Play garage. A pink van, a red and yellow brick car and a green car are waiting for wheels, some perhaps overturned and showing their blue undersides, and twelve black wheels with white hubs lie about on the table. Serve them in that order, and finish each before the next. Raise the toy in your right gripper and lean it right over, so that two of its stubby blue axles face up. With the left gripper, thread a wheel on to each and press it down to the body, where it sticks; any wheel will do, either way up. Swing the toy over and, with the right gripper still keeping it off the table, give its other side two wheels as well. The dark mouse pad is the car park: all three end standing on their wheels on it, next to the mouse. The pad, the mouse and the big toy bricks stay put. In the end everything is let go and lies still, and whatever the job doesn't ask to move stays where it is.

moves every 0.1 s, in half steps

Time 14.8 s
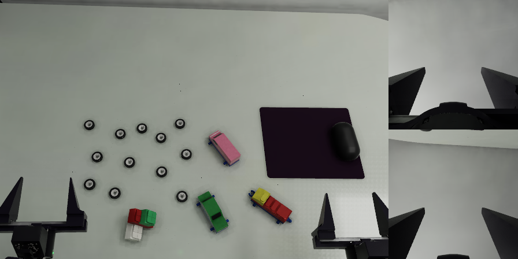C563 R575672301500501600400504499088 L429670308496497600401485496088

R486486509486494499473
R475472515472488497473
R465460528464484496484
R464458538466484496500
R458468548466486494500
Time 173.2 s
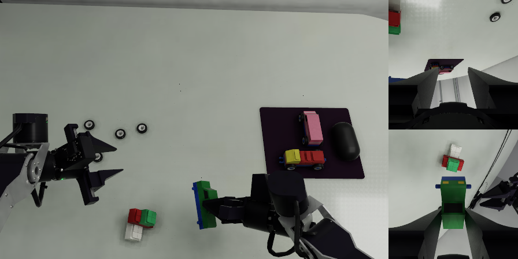C563 R507685299420550533442421479031 L457684324565567536465485592046

R507470484499500526490 L442554537490476501500
R505482488501500516490 L457542524490484501500
R507482484501498516490 L457542518490484501500
R509476479499496522490 L447546523490482501500
R511470475501496526490 L437554527490478499500
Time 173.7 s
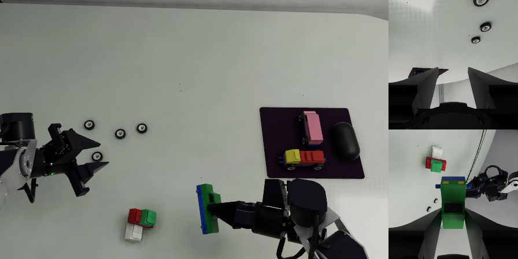C563 R508679295412535531458412480031 L447693330560569541452489587046

R507482484501498516490 L455542516490484499500
R509486478501496516490 L454544510490484499500
R512480471501494520490 L449550513490482499500
R514476467503492522490 L443556513490480499500
R511484475501494516490 L456548506490484499500
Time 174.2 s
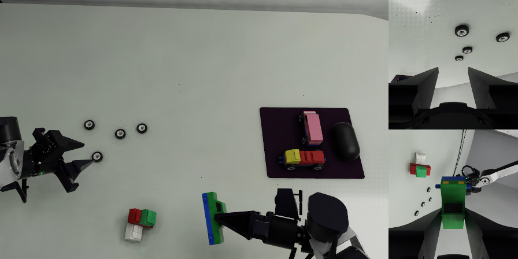C563 R511675289406521527473406479031 L436702334555570545442493581046

R511488475501494512490 L472544503492488498500
R511490475503494512490 L484544505494492500500
R511488475503494512490 L490544503494494500500
R509492479500496508490 L492538500494494498500
R507494484502496506490 L494532498494494498500
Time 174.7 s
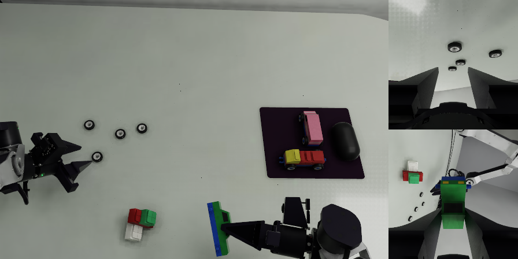C563 R513673284404513523482404478031 L433709336553571547437495578046

R505492486502496506490 L494528498496496500500
R505494488502498506490 L494526498
R505494488502498506490 L494524498496496498500
R505494488502496506490 L494524498494496498500
R503494490500496506490 L496522498496496498500
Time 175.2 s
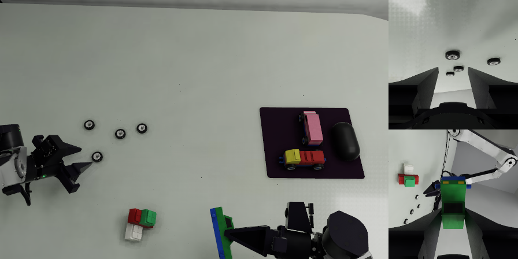C563 R514672282403509521486404477031 L432712337552571547436496577046

R502496494 L496516498
L498510496
L498508496
L498508496
L498508496
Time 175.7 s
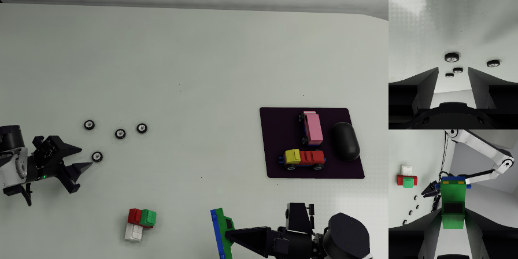C563 R514671281402508520487403477031 L432714337552571547436496577046

L498506496
L498506496
L500504496
L500504496
L500504496
L498504498
L498504498
hold
L515520511
L527536523
L535540520
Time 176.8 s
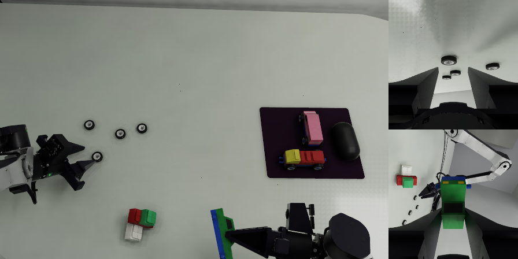C563 R514671281402508520488403477031 L434717340551571549434496575046

L531538512
L521526509
L514516505
L508508504498502502468
L504504502498502502468
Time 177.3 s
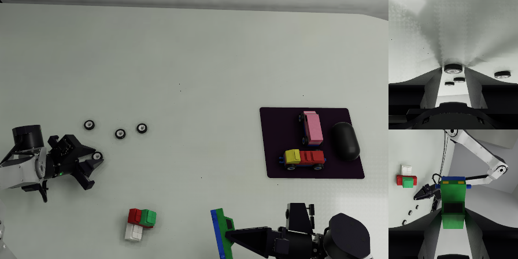C563 R514671281402508520488403477031 L438721341552572547435497576031

L502502500498500500480
L500504500498500500488
L500504500500500500488
L500504500500500500488
L510458499500504500490
L518410499500506502490
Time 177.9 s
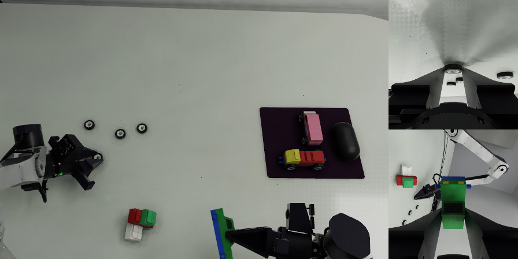C563 R514671281402508520488403477031 L439719340553573544436501577027

L550386499508516504490
L576382502518524503490
L560428497512520501490
L528466501508510502490
L506490502
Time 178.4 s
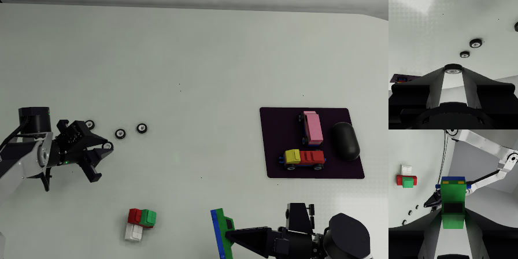C563 R514671281402508520488403477031 L448703340556571542444495583027

L502496500
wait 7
L539470488504512500490
L575440476508524500490
L596418465512532499490
L598412459514532501490
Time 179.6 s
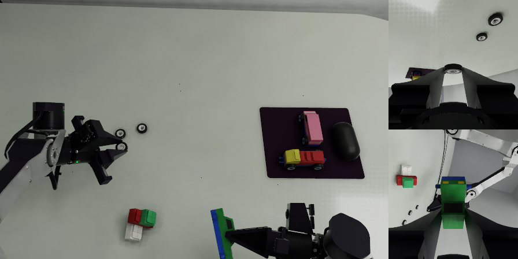C563 R514671281402508520488403477031 L458695336561570537454493588027

L593414449514532499490
L591414441516532499490
L582418432514532497490
L580418424514532497490
L572420418514532497490
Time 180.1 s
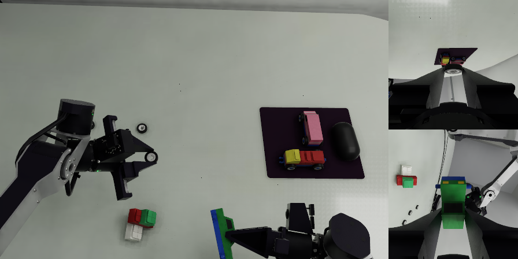C563 R514671281402508520488403477031 L479676320570567526479484597027

L567418410514532495490
L559420405514532495490
L553424399514532495490
L549442411512526495490
L548460425508520498490
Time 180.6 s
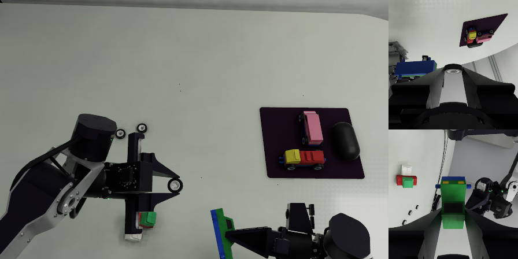C563 R514671281402508520488403477031 L492661300576563515502476597027

L545472436506516498490
L534482454504512498490
L532496468502506498490
L535506478
L535510478
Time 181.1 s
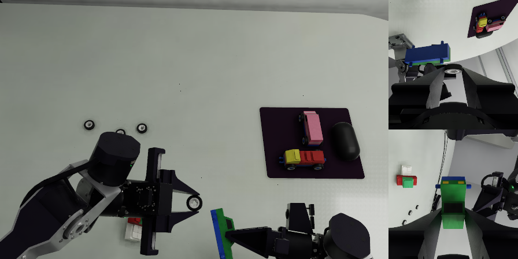C563 R514671281402508520488403477031 L500658291578561512506473596027

L529514478
L523514485
L517512487
L516510491
L516512491
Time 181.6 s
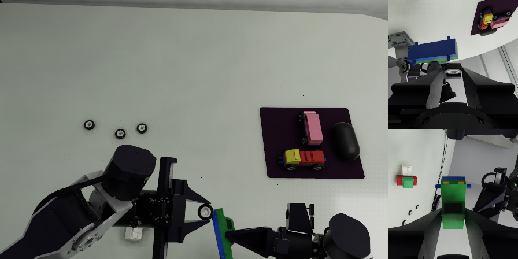C563 R514671281402508520488403477031 L505659288579561512507472596027

L516512493
L514514493
L510512495
L506510498
L502506500
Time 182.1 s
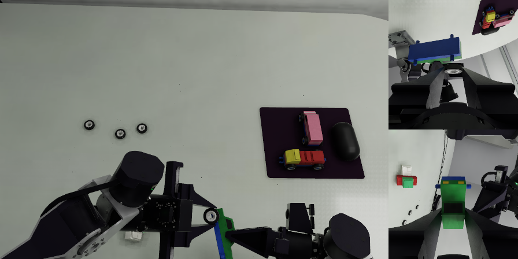C563 R514671281402508520488403477031 L507660287579561511508472596027

L502506502
L500506502
L500506502
L502506502
L500506502
L500506502
L500506502
L500506502
L500506502
L500504502
L502504502
L502502502
L500502502
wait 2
L504506502
L506512500
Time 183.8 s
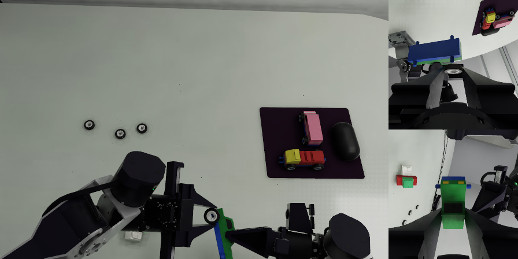C563 R514671281402508520488403477031 L507660287578561511507473596027

L506520504
L504526506
L498528506
L494528506
L492526508
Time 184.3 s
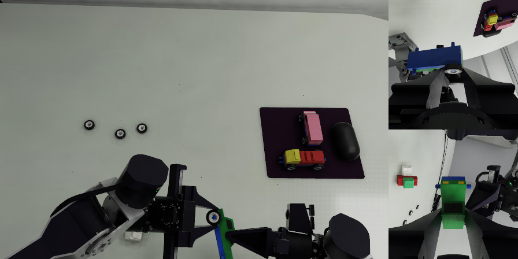C563 R514672281402508520488403477031 L508665287579560511507473596027

L492522508
L492518508
L492514508
L496504504
L500492502
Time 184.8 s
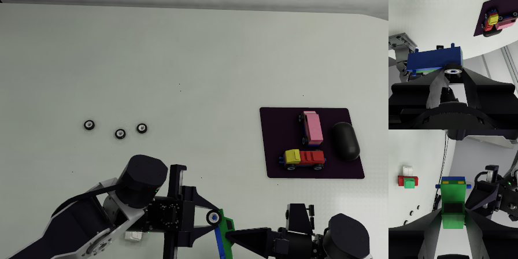C563 R514672281402508520487403478031 L508665287579560510508473596027

L500494502
hold
L498502502
hold
L498502502
L498504502
L498504502
L498504502
L498504502
L498502502
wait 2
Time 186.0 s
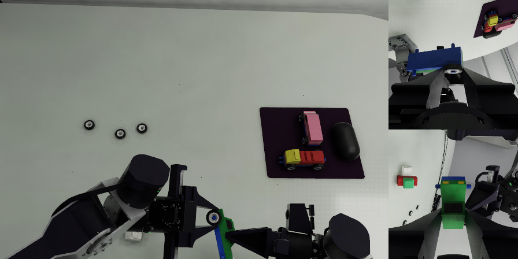C563 R514672281402508520488403477031 L508665287578561511508473596027

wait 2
L498508502
L496512504
L496508504500500498514
L496508504500500498514
L496506502500500500510
L498506496
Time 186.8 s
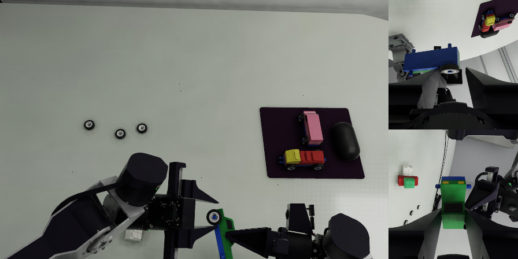C563 R514672281402508520487403478031 L508665289579560512506473596039

L498508494
L498506494
L498506494
L472494503
L447480513
L441468521500500502500
R502506502 L448468537502494496500
R502506502 L451478551502492494500
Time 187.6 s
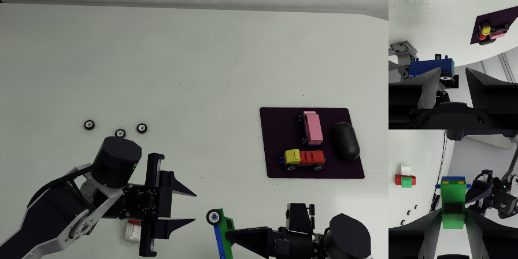C563 R514671281402507520488404476031 L498664292576564510507475597039

R500506502 L449492557500490496500
R500506500 L459502566498486496508
R500506500 L472516572494482498508
R500506502 L480524573494480498500
R502506502 L484528573494480498500
